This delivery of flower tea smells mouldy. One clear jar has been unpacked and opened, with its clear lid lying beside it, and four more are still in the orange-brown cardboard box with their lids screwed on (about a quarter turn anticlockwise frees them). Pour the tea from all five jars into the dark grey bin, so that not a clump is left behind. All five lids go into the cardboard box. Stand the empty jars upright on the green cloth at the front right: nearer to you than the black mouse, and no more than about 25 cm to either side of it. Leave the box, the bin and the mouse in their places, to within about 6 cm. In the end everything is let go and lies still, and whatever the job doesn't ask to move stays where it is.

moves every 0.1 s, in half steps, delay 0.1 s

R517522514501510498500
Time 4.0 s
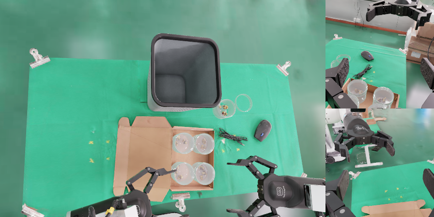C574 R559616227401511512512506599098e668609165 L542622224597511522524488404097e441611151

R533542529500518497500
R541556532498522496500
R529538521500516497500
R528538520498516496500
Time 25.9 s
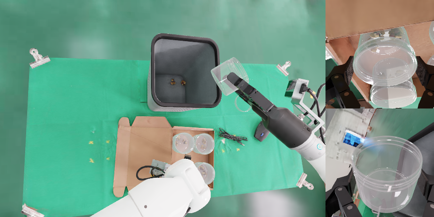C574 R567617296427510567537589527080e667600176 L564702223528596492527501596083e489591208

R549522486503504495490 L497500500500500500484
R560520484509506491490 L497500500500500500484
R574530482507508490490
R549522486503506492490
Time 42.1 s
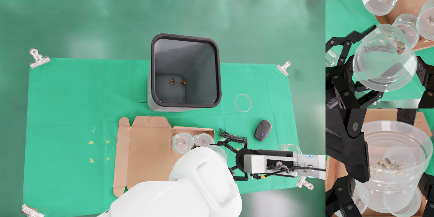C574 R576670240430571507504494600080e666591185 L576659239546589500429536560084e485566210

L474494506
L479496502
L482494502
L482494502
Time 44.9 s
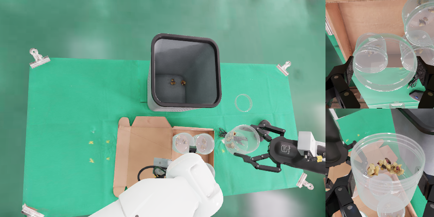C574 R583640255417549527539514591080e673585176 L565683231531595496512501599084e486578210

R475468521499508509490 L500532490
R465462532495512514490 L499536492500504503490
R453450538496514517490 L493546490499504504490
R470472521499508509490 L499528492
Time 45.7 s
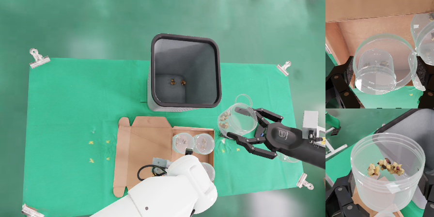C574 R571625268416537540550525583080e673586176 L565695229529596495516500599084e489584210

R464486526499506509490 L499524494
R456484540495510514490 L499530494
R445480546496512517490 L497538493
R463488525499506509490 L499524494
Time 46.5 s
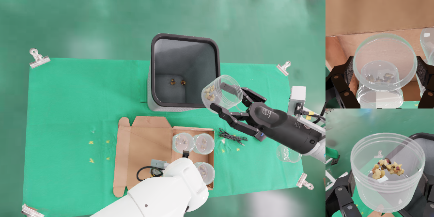C574 R557618284417524551556537574080e667592183 L565704227529596495516500599084e489590208

R461494526499504509490 L497522490
R457490543499508512490 L496530495
R444488551497510515490 L496538492
R461496526499504509490 L497524493
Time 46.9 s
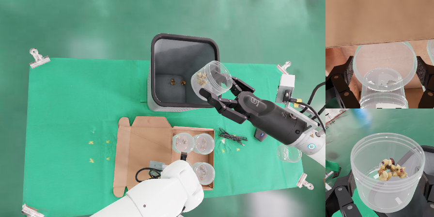C574 R549616292419518555557542570080e662596187 L564709226529596495516500599084e489593208

R463494528499504509490 L499510494
R457490543498508513490
R442486550498510516490
R459494527500504510490 Le502512497
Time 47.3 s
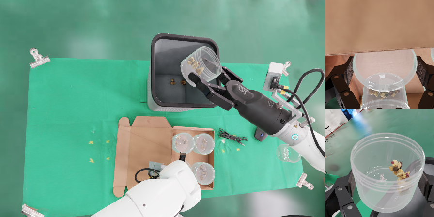C574 R542614301421512560557547567080e656600192 L564711225529596495516500599084e489595207

R481498506462504532490 L498504499500502500514e502512497
R496500499425508557490 L500504497500500500509
R499498502415510564490 L500502497499500502506
R500494503415510564490
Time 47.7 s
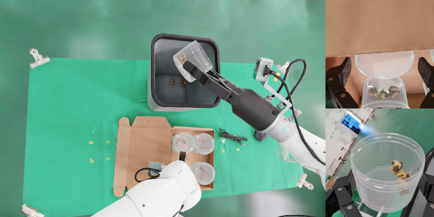C574 R538614303421510560541582540080e652601194 L564711225528596495517500599092e489596207

R500496500415508564490 L501480498
R502496501415508564490 L500460500
R500496500416508563490 L500442503
R498496499416508563490 L497434505
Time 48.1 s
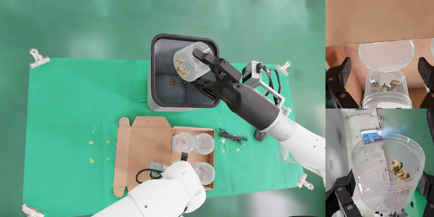C574 R539613303420510559495597477080e653598195 L564706224528596494517501599092e489593208

R497496500421508559490 L505428503501498496500
R499496502427508554490 L514426505
R500496500446506540490 L511442505501500496500
R500494500477502518490 L536462501500500490506
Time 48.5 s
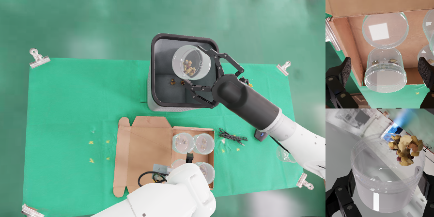C574 R539613304419509558458561432080e654594197 L566693225530595494516501599092e487586209

R497496498 L553478494497498483506
R497496498 L557486492497498483500
R497498498 L532494493497498490500
R497498498 L526496494499498492500
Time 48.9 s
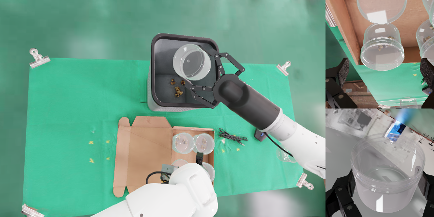C574 R539613304419509558455554429080e654594197 L575688224539592494515500599097e487586209

R497498498 L531496495497498490500
R497498498 L531498495497498490500
L524500497499498492500
L521498495499500494500
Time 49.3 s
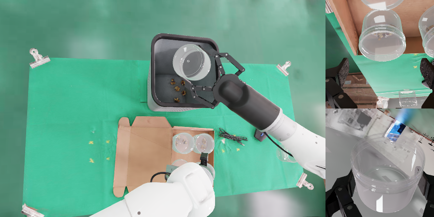C574 R539613304419509558455554429080e654594197 L581687224544589493514501599097e487588208

L515498496499500494500
L516498499
L514500498498498496500
L517498497498498496500
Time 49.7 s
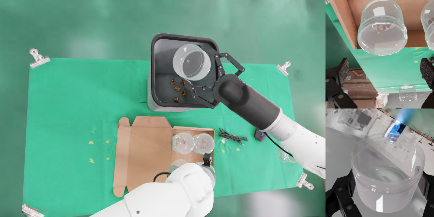C574 R539613304419509558455554429080e654594197 L584687223547588493514501599097e487590208

L515498496
L507498497
hold
hold
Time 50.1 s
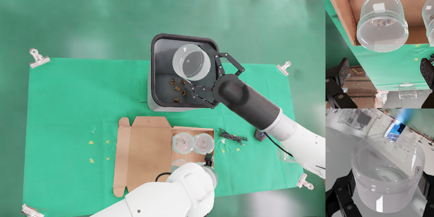C574 R539613304419509558455554429080e654594197 L586687223549587493514501599097e487591208

hold
R500500500538496471490 L501528498
R500500500575492443490 L498556499
R503500502587492434490 L496562495
R502506501587492434490 L499552492500500503500
R502504501588492435490 L502542494
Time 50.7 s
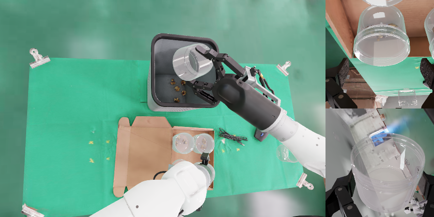C574 R538612303420510558489594468080e654596196 L585695223549587493513501599097e488596206

R502506501588490435490 L500540493
R530510492555496458490 L499526494
R559512486522504484490 L499512494
R580518484511506488490
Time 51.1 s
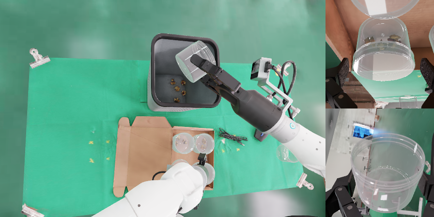C574 R540612302420509560524596517080e655599193 L585701223548587493513500599097e489599205

R560516491506504492490
R559512490509504491490 L500502500499502502469
R565512485511506491490 L500502500499500502469
R580518484513506489490 L500500500500500500477
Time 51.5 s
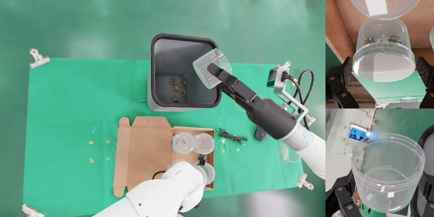C574 R552614299422510562530592523080e661600186 L585701223548588493513501599086e489599205

R557516489507504493490 L501500498500500500485
R555516488506506492490 L498500499500500500485
R564516482510506490490 L498500499500500500485
R579520483511506488490
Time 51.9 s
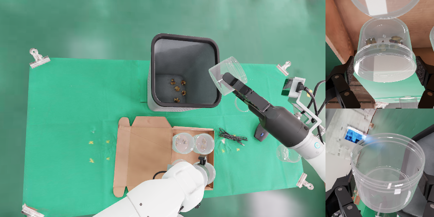C574 R563615295425510565537588529080e666601178 L586701223548588493513501599083e489599205

R555520488505504493490
R554522487506506492490
R561524480510506490490
R573532476509508487490
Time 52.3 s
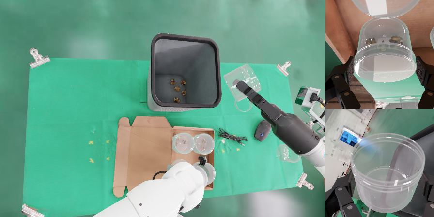C574 R575618292427509568543583534080e670602170 L586701222548588493513501599083e489599205

R553526484506506492490
R550526482506506492490 L500488500
R558532477507506490490 L500476500
R567542474507508487490 L500468503
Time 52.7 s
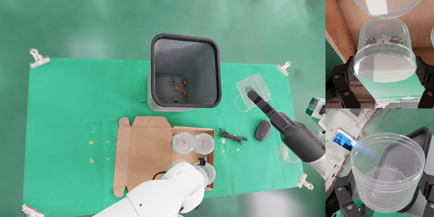C574 R586622288431509572550578538080e672603162 L585700222547588493513501599083e489598206

R547532482504506491490 L501476506
R546532481504508491490 L501470506
R555534475507508487490 L500460503
R564546469505510486490 L502452504
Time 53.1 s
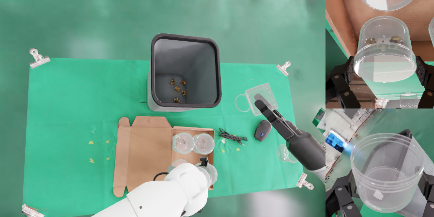C574 R595627284435510575558571540080e673605154 L585695222547588492513501599083e488595207

R544534480504508491490e498512462 L501466506
R541536477504508491490e496514460 L501456506
R545540471507508487490 L500440503
R556550466503510485490 L504426505
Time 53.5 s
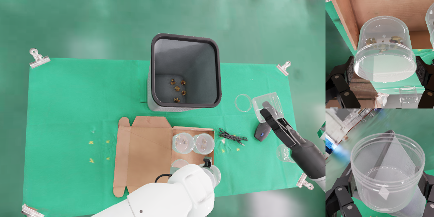C574 R605634280440512579566564540080e673606145 L585687222547588492513502599083e487591208

R539536476501506491490 L500448507
R539534476501508491490 L500476507
R547538472505510486490 L500494503
R554552465503512485490 L502496501e499486502
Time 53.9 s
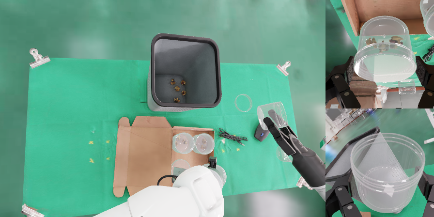C574 R614640275446514583573557538080e673608137 L585679222547588493513501599083e487585209

R537538475501508491490 L502496501e499486502
R537540475500508490490 L500496503
R545540471503510485490 L500498503
R553552464502512484490
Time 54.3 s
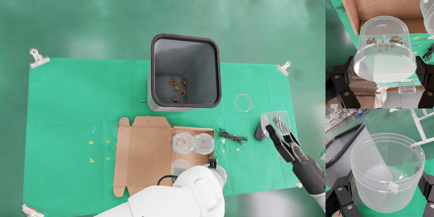C574 R622647270453516587580549535080e670610130 L586679222548588493513501599083e487584209

R536540474500508490490
R537538472501508488490
R545540468502510484490
R552554461500514483490
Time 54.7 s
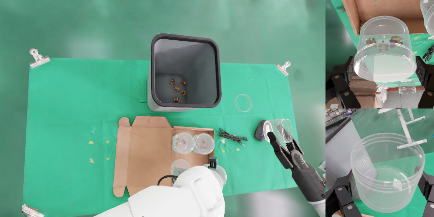C574 R630654265460518590586540531080e667612122 L586679222548588493513501599083e487584209

R537540472499510487490
R533538472498510489490
R542542469499510484490
R550554462497512483490
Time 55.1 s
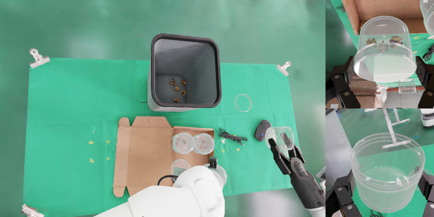C574 R638662259468521593592531524080e662615115 L586679222548588493513501599083e487584209

R536538474498510489490
R536538474498510489490e470516473
R543546467498510482490
R550558462497514480490
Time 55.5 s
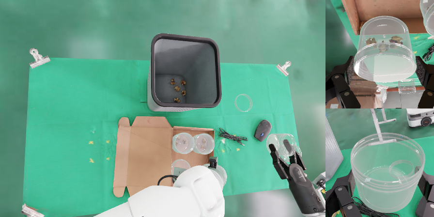C574 R646669254477524594596521518080e657617110 L586679222548588493513501599083e487584209

R533540472497510488490
R531542473495510489490 Le499490502
R541548470496510482490 Le499488502
R546562464494512481490
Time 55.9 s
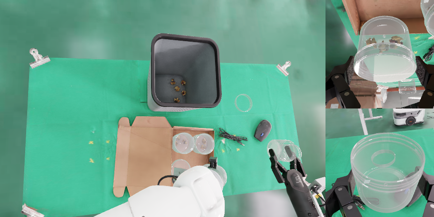C574 R653677249487527595599511511080e650620106 L586679222548588493513501599083e487583210

R531544473495510489490
R520548482497508493490
R519560487499506492490
R520572485497506493490
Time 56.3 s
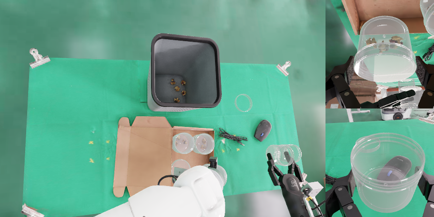C574 R659688244495530595600502505080e644624105 L586679222548588493513501599083e487582210

R513546492
R507538497
R503536500
R501538498
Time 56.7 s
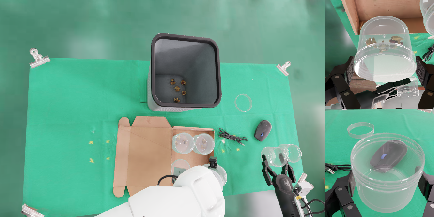C574 R661698242497531595600500503080e640630109 L586679222548588493513501599083e487582210

R500528500
R502524501
R502518501500500497490
R502516501
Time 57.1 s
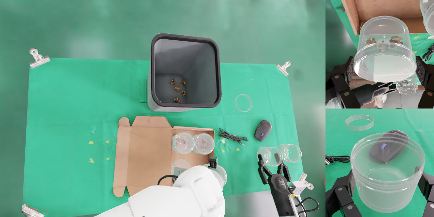C574 R661704242497531595600500503080e639633114 L586679222548588493513501599083e487582210

R501516498
R501518498
R501516498
R503512500
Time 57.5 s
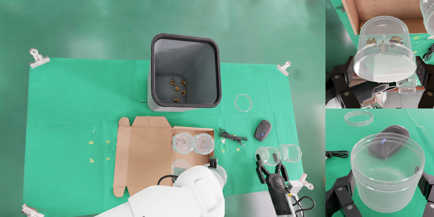C574 R661707242498531595600499503080e639634117 L586679222548588493513501599083e487582210

R503506500500500500519
R503502500500500500519
R503500500498500499516
R504502498498500499505
